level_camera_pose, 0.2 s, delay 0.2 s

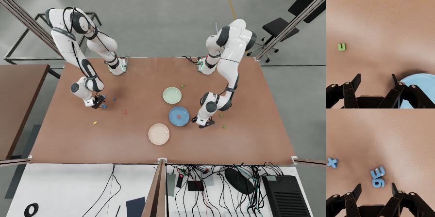R -652 1020 407, 0 100 1, -49 1 -87, 74. L 308 974 228, 4 100 -1, -94 3 -34, 75. Camera 1051, -1 94 33, 100 1 0
R337755352500600501451501413074 L577744307504600499406503466075

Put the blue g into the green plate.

R336759350501600500451500413074 L577744307504600499406503466074
